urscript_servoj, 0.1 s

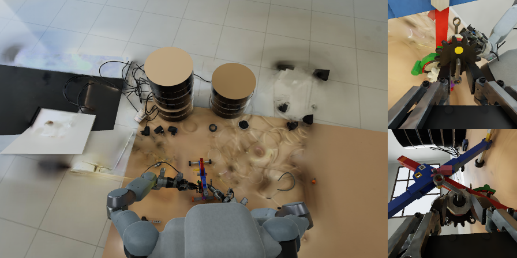R joints -47 54 -73 65 143 18 -66, 283 -43 120, 70 71 -6, -5 -4 -100, 41. L joints 31 -58 63 -44 -75 -13 73, 280 30 117, -17 -97 -19, -72 0 69, 22. Camera 66 52 1517, 40 -2 -92, -5 -100 0
servoj([-0.8208, 0.9407, -1.2701, 1.1332, 2.5044, 0.3135, -1.1446]) # right
rq_move(151) # right
servoj([0.5345, -1.0112, 1.0945, -0.7688, -1.3040, -0.2286, 1.2781]) # left
rq_move(201) # left

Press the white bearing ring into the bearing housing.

servoj([-0.8238, 0.9488, -1.2677, 1.1205, 2.5052, 0.3088, -1.1561]) # right
rq_move(255) # right
servoj([0.5347, -1.0145, 1.0871, -0.7693, -1.3116, -0.2362, 1.2800]) # left
rq_move(199) # left
